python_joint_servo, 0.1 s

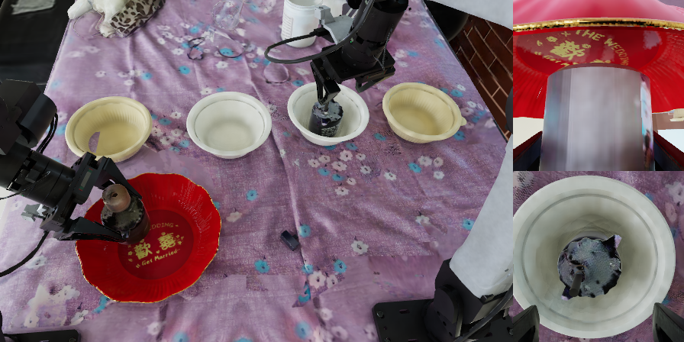R joints 14 107 90 -64 -1 -5, 373 -213 112, 14 5 -99, 33 -94 0, 76. L joints -11 81 41 -53 48 -85, 169 147 80, -17 -73 -66, 97 -26 3, 64. Camera -82 -6 557, 55 -8 -83, -9 -100 4
right.servo_j([0.252, 1.866, 1.568, -1.122, -0.013, -0.086])
right.gripper.move(0.076)
left.servo_j([-0.193, 1.409, 0.721, -0.924, 0.846, -1.477])
left.gripper.move(0.064)

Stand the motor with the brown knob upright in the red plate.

left.servo_j([-0.188, 1.416, 0.690, -0.879, 0.884, -1.453])
left.gripper.move(0.023)
